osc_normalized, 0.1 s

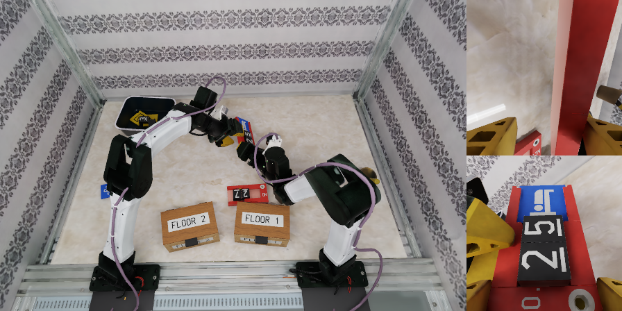R 396 -80 103, 85 45 -26, 17 -72 -68, 70. L 432 -34 116, 12 -70 -70, 7 -70 71, 44. Camera -167 -41 893, 56 2 -83, -1 -100 -3

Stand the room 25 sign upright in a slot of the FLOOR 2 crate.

[0.002, 0.001, 0.003, 0.000, 0.000, 0.000, -0.26, 0.002, -0.002, 0.001, 0.007, 0.001, 0.002, 0.05]
